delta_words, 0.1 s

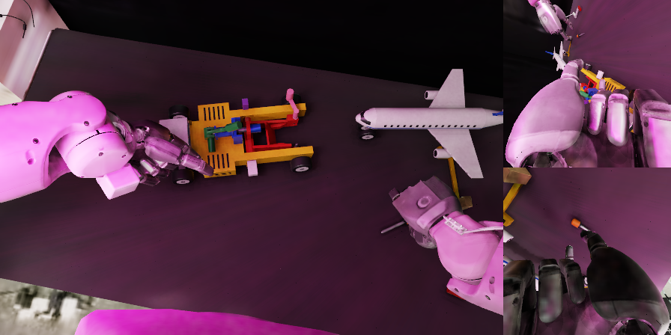R 310 733 135, 31 95 10, 23 3 -97, 32, tips -49 -76 199, -46 -116 198, -26 -78 97, -6 -81 91, 13 -87 80. L -87 641 195, 77 46 -44, -31 88 37, 54, tips -55 67 195, -57 133 196, -28 80 95, -8 83 91, 11 89 80. Camera 802, 0 95 30, 100 0 0

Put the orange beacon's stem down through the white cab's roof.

R right 9 down 22 near 7 tipaway 1 ccw 2 tipright 2 open 2 L right 19 down 15 near 25 tipnear 13 ccw 4 tipright 4 close 7t501503500i501497500m500500500r500500500
